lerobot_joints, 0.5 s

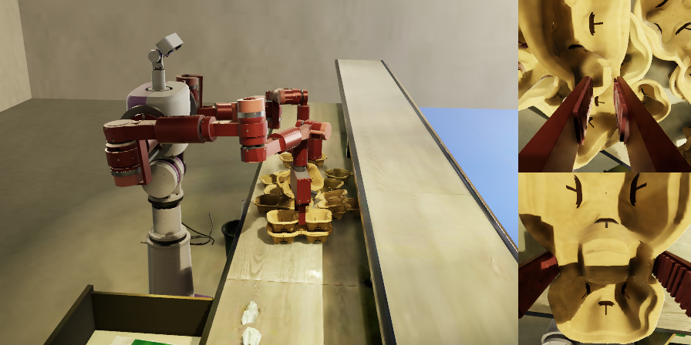R joints 6 80 -6 -78 96 85 57, 478 -104 92, 2 0 -100, 18 -98 0, 81. L joints 3 66 -12 -97 -89 101 -119, 473 207 126, 0 -1 -100, 71 -70 0, 17. Camera 515 -1777 851, -10 93 -34, 99 10 0
{"right_j1.pos": 5.7, "right_j2.pos": 80.0, "right_j3.pos": -6.5, "right_j4.pos": -77.6, "right_j5.pos": 95.6, "right_j6.pos": 85.4, "right_j7.pos": 56.8, "right_grip.pos": 88, "left_j1.pos": 3.3, "left_j2.pos": 66.2, "left_j3.pos": -12.2, "left_j4.pos": -96.9, "left_j5.pos": -88.6, "left_j6.pos": 100.7, "left_j7.pos": -118.6, "left_grip.pos": 19}

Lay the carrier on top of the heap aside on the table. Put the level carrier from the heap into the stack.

{"right_j1.pos": 5.3, "right_j2.pos": 80.1, "right_j3.pos": -6.7, "right_j4.pos": -77.7, "right_j5.pos": 95.2, "right_j6.pos": 85.0, "right_j7.pos": 56.9, "right_grip.pos": 84, "left_j1.pos": 3.7, "left_j2.pos": 65.3, "left_j3.pos": -12.5, "left_j4.pos": -98.0, "left_j5.pos": -88.5, "left_j6.pos": 100.5, "left_j7.pos": -118.6, "left_grip.pos": 17}
